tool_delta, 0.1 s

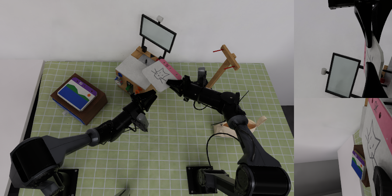R 137 589 358, -80 29 52, 27 95 -12, 4. L 68 596 305, 78 -14 61, 27 96 -12, 23. Camera 851, 7 90 44, 100 -7 0

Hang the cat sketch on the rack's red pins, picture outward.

R520509462493516468496 L499503492499500499501
